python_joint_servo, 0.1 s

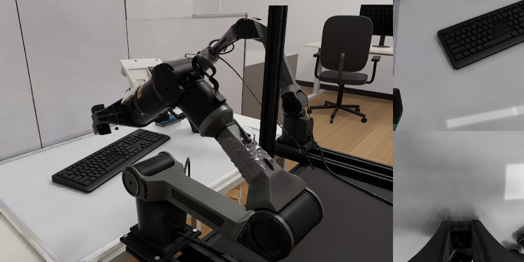R joints 12 118 -71 -1 47 13, 359 -235 24, -3 0 -100, -2 -100 1, 15. L joints -2 -3 -29 -4 67 8, 103 291 253, 83 -11 -55, -15 -99 -4, 100. Camera -427 667 480, 61 -70 -36, -75 -66 0
right.servo_j([0.205, 2.060, -1.243, -0.017, 0.822, 0.230])
right.gripper.move(0.015)
left.servo_j([-0.040, -0.047, -0.502, -0.073, 1.162, 0.133])
left.gripper.move(0.100)

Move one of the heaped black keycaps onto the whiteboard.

right.servo_j([0.204, 2.051, -1.241, -0.017, 0.829, 0.229])
right.gripper.move(0.010)
